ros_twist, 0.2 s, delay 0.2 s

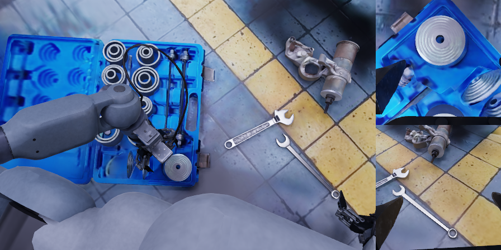R 300 -341 236, 78 20 -59, 26 -97 2, 101. L 197 173 124, -15 -39 -91, -94 35 0, 99. Camera 94 58 1203, 20 9 -98, 39 -92 0

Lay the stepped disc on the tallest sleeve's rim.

right_twist: {linear: {x: 0.000, y: 0.000, z: 0.000}, angular: {x: 0.00, y: 0.00, z: 0.00}}
right_gripper: {position: 0.101}
left_twist: {linear: {x: -0.004, y: -0.077, z: -0.033}, angular: {x: -0.04, y: 0.00, z: -0.22}}
left_gripper: {position: 0.101}
